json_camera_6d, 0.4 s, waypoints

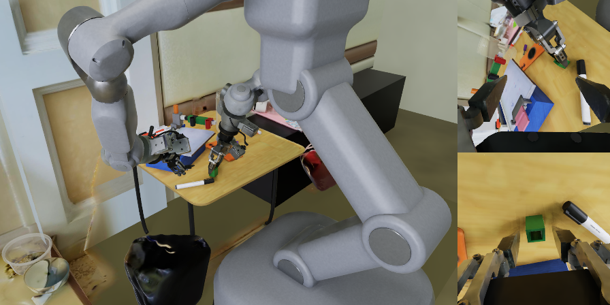R -53 58 1327, -30 75 59, -48 42 -77, 46. L -124 -1 1198, 48 1 88, 23 96 -13, 88. Camera 713, 0 -88 -48
{"right": {"position": [-0.053, 0.058, 1.327], "rotation": [0.825, 0.514, -0.234, -0.480, 0.419, -0.771], "gripper": 0.046}, "left": {"position": [-0.124, -0.001, 1.198], "rotation": [0.847, -0.266, -0.460, 0.230, 0.964, -0.133], "gripper": 0.088}}

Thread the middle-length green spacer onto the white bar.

{"right": {"position": [-0.054, 0.067, 1.333], "rotation": [0.822, 0.517, -0.239, -0.486, 0.418, -0.767], "gripper": 0.002}, "left": {"position": [-0.124, -0.001, 1.198], "rotation": [0.847, -0.266, -0.460, 0.230, 0.964, -0.134], "gripper": 0.088}}
